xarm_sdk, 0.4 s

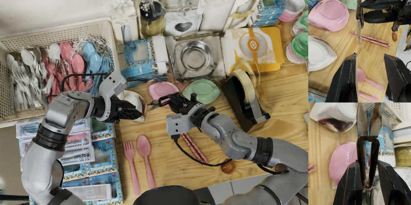R 316 -64 97, 66 54 -53, 65 -5 76, 21. L 293 37 148, -6 -77 -64, -71 -41 57, 32. Camera 106 23 907, 25 -5 -97, -18 -98 0
right.set_servo_cartesian([315.7, -63.8, 96.8, 124.8, -22.6, 114.2])
right.set_gripper_position(226)
left.set_servo_cartesian([292.7, 36.7, 147.5, 138.5, -31.5, -35.2])
left.set_gripper_position(345)

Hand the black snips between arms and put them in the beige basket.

right.set_servo_cartesian([319.1, -55.4, 107.5, 120.3, -21.7, 117.6])
right.set_gripper_position(0)
left.set_servo_cartesian([299.1, 29.3, 148.5, 138.9, -29.0, -33.7])
left.set_gripper_position(335)
